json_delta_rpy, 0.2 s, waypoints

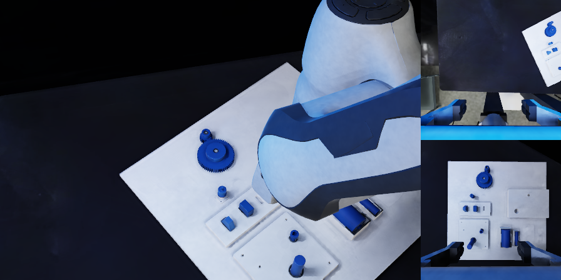R 439 -185 161, 1 0 -100, 46 -89 0, 77. L 321 258 307, -4 0 -100, 0 -100 0, 78. Camera 128 27 750, 54 -13 -83, -23 -97 0

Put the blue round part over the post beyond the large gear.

{"done": true}
